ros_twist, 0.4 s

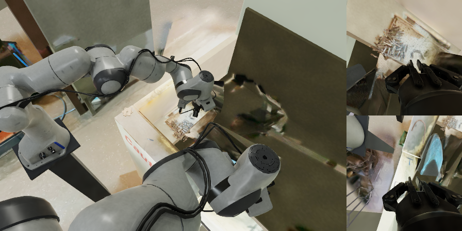R 359 -388 162, 0 0 -100, 93 36 0, 22. L 664 52 -165, -2 8 -100, 84 54 3, 20. Camera 98 -395 972, 35 39 -85, 74 -67 -1

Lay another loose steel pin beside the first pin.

right_twist: {linear: {x: 0.000, y: 0.000, z: 0.000}, angular: {x: 0.00, y: 0.00, z: 0.00}}
right_gripper: {position: 0.022}
left_twist: {linear: {x: 0.003, y: 0.000, z: -0.017}, angular: {x: 0.01, y: 0.01, z: 0.01}}
left_gripper: {position: 0.020}
